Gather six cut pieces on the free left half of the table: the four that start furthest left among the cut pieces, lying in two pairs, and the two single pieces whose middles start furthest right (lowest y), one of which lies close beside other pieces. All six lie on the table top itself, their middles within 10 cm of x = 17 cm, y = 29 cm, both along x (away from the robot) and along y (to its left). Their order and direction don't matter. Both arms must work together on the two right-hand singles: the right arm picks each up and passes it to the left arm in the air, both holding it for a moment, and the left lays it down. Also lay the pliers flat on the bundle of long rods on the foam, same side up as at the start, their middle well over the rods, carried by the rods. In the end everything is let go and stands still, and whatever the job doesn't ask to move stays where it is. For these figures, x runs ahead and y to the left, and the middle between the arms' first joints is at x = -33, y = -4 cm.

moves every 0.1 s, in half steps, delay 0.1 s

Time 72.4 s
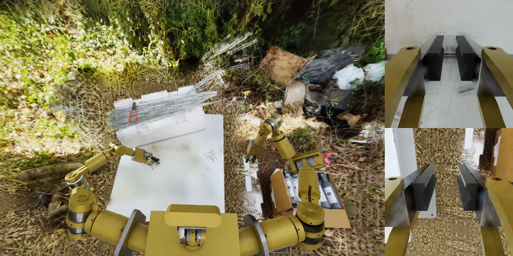C557 R587821397500600500600500496025e632761363 L433866418557582510517500401014e342773354

hold
hold
hold
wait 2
L499486501500500503526
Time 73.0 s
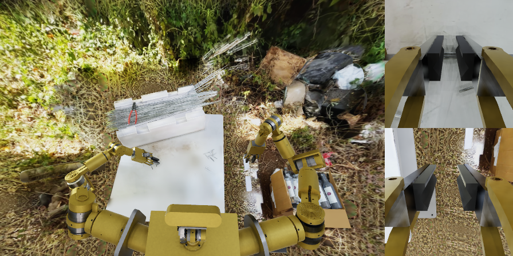C557 R587821397500600500600500496025e632761363 L433866418557582510517500401014e342773354

L500472500500500503526
L489438497497494503516
L478412491491486506500
L449418479481470512500
